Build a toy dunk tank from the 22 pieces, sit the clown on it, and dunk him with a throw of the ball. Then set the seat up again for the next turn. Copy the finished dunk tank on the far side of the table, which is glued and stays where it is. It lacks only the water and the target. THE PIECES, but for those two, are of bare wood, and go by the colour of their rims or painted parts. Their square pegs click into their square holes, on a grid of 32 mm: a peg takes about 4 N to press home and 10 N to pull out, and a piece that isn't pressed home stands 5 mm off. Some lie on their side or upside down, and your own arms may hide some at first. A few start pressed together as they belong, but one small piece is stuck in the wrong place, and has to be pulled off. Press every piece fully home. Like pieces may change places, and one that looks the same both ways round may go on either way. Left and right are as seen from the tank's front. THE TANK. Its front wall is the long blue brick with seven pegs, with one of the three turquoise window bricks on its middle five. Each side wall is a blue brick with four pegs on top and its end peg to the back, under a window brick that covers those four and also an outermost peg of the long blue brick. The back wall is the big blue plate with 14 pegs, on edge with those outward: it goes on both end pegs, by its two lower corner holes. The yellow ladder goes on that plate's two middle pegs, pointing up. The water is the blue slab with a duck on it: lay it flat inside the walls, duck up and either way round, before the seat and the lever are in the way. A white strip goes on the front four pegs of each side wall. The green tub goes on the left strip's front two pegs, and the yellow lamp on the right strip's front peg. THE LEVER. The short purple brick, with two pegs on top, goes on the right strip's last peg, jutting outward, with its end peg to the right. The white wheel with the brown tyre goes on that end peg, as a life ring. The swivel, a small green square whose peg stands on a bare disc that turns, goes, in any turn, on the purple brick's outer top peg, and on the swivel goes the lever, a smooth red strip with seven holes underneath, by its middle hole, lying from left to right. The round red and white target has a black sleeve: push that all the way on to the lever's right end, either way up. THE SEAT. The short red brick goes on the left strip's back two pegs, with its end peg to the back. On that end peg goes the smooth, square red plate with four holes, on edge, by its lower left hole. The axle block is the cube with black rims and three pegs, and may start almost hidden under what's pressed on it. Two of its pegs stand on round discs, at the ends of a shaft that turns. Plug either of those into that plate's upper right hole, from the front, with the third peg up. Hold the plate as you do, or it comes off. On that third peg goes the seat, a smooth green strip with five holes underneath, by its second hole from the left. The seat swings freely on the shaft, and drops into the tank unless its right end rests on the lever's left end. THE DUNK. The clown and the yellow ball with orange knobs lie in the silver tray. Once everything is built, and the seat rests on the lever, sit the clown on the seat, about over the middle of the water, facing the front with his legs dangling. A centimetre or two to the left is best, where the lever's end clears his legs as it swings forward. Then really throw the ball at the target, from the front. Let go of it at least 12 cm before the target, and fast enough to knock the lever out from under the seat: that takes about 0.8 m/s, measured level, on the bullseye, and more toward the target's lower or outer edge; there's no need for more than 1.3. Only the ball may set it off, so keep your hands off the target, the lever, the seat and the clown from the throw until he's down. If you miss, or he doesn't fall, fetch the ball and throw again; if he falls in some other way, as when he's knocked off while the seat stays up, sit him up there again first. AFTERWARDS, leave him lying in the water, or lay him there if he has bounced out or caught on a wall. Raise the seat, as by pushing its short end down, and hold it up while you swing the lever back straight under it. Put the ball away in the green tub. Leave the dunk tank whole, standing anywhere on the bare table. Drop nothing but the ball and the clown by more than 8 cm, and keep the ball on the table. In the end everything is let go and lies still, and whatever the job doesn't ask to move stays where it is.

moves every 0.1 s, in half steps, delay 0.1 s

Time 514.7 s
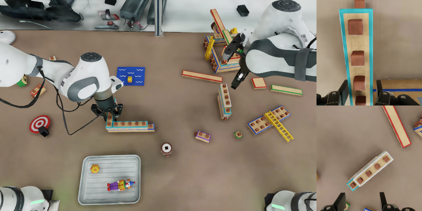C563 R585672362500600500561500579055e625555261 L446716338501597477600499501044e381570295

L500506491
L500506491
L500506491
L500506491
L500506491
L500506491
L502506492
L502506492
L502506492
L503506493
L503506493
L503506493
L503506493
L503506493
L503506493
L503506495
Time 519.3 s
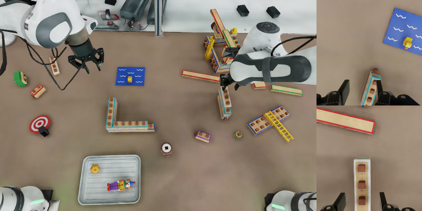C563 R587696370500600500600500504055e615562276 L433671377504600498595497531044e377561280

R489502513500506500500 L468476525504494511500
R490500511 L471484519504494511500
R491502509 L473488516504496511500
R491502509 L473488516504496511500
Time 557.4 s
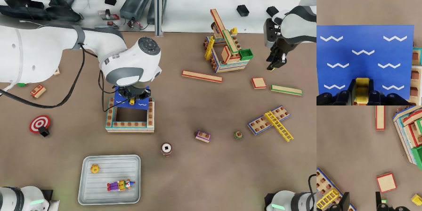C563 R623668383500600500519500598043e630558271 L473693350475597503597525500022e399574292

L477508465
L483502476
L486494482
L489490486
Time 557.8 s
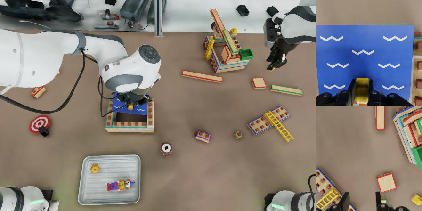C563 R623668383500600500519500598043e630558271 L471695346473596502596527500022e399573290

L490490484
L490490484
L490490484
L489488486
L489488486
L491488487
L491488487
L493490488
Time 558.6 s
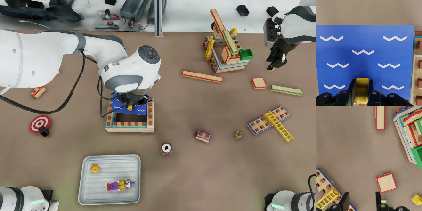C563 R623668383500600500519500598043e630558271 L471695345473596502596527501022e399572290

L493490488
L493490488
L493490488
L493490488
L493490492
L494492495
L497496496
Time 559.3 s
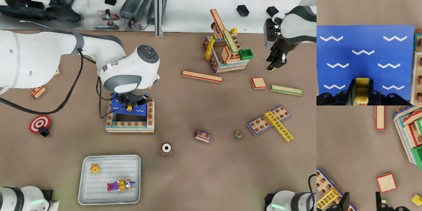C563 R623668383500600500519500598043e630558271 L470694344473596501596527502022e399572289

hold
hold
hold
hold
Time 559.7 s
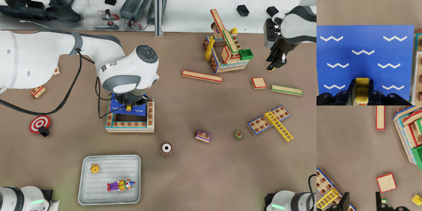C563 R623668383500600500519500598043e630558271 L470694344473596501596527502022e398571289

hold
L502514501
L502528501
L502542501
L501554503
L502560505498502504490
L504566511
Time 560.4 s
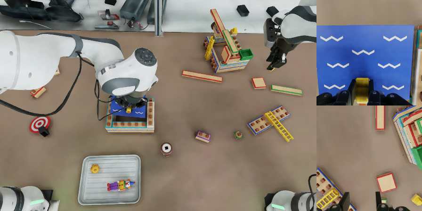C563 R623668383500600500519500598043e630558271 L469697343474597500597526501022e398571289

L507568512
L508568515
L509568518505502504490
L509566518506500505490
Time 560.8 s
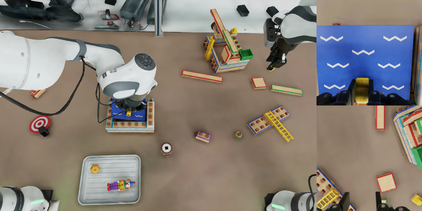C563 R623668383500600500519500598043e630558271 L468705342474597497597526500022e400574292

L510566516506500505490
L510566516506500505490
L510558516507500499490
L510552516507500490490
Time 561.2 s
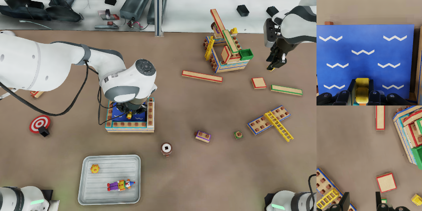C563 R623668383500600500519500598043e630558271 L468711342474596497596526500022e401577295

L510554516506502483490
L506556512503502479490
L497554507504502478490
L489548504501502479490
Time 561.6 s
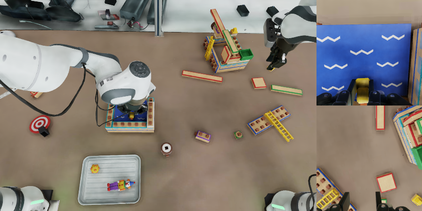C563 R623668383500600500519500598043e630558271 L470715343483599499599517502022e400577296

L491538500501504479490
L492532498502504481490
L494524495502506487490
L494518486501506494490
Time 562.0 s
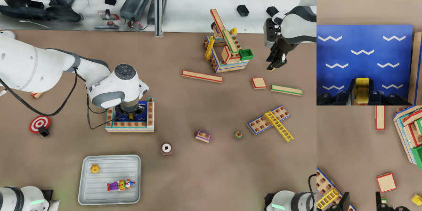C563 R623668383500600500519500598043e630558271 L470720344495600499600505503022e396577298

L495516482
L494516480501506503490
L495514482500506504490
L494512484500506504490
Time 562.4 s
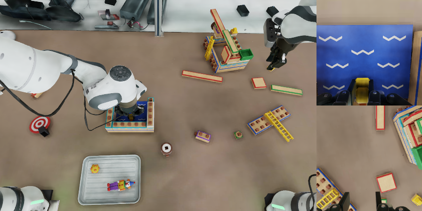C563 R623668383500600500519500598043e630558271 L470721343499600500600501503022e395577298

L494512486500506504490
L494512486500506504490
L494512486500506504490
L494512486500504504490
L494512486500504504490
L494512488500504504490
L494512490500504504490
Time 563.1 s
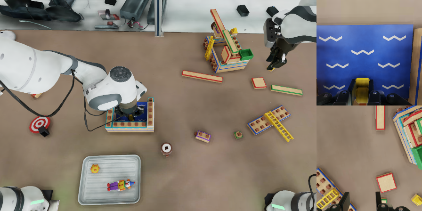C563 R623668383500600500519500598043e630558271 L470722343499600500600501503022e395577298

L494512490500504504490
L494510490500504504490
L494510490500504504490
L494510490500504504490
L494510490500504504490
L494510490500504504490
L495510493
L494510495
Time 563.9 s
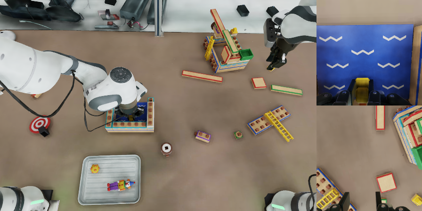C563 R623668383500600500519500598043e630558271 L470722342499600500600501501022e395577298

L494510495
L494510495
L494510495
L494510495
L494510495
L495510496
L495508497
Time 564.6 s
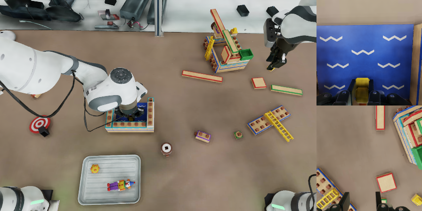C563 R623668383500600500519500598043e630558271 L470722342498600500600502500022e395577298

L496508498
L496508498
L498508499
L498508499
L498508499
L498508499
L498508499
L498508499
L498508499
L498508499
R510514480500510500514 L498504499
R519526460500518500514 L500500500500500500490
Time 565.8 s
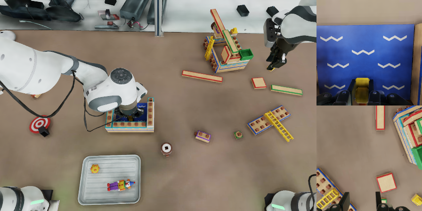C563 R623668383500600500520500598044e630558271 L469722342498600500600502500022e395577298

R531544431500540500513
R539552405502558501500
R541550391502570501500 L500500500500500500522
R540546384502576501500 L500500500500500500522
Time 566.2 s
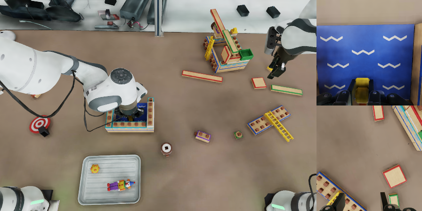C563 R627676376500600499538501592057e631557268 L469722342498600500600502500022e395577298

R540542384502580501500 L500500500500500500522
R539542386504582502500 L504498502500498500517
R539546386504576502500 L510468511502498496505
R539548386504572502500 L515440516
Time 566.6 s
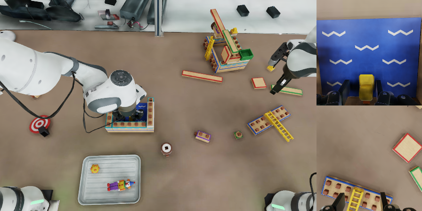C563 R634685360500600499572501570057e633555261 L468723340496600499600504499044e395576298

R530552406504554502500 L506398520502494496500
R520554425504536502500 L495362529504492497500
R509548453502520501500 L457360553504484497500
R501542474502512501500 L421372573502478496500
